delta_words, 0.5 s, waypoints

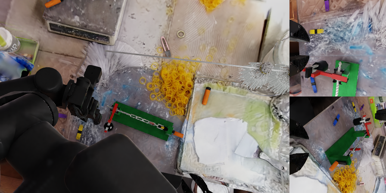R 163 1118 -136, -48 57 66, 81 0 59, 29. L -200 1079 88, -2 97 -23, 97 -4 -26, 29. Camera 1229, 0 99 16, 100 0 0

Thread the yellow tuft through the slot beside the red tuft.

R right 0 open 1 L left 67 down 103 near 16 tipnear 13 ccw 2 tipleft 6 open 1
